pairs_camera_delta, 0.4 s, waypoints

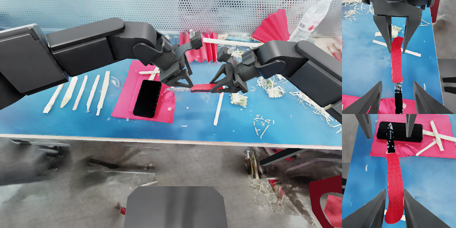R 138 -89 495, -69 32 65, 6 -87 49, 27. L 54 -107 459, 69 36 63, -1 87 -49, 47. Base. Camera 495, 0 -50 -87

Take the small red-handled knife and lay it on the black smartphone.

R: position x=+0 y=+2 z=+0 rotation rx=-0.1 ry=+0.0 rz=-0.1 grip=-27 | L: position x=+21 y=+19 z=+39 rotation rx=-0.2 ry=-0.6 rz=+0.2 grip=+1 | base forward=+0 left=+0 turn_left=+0.0
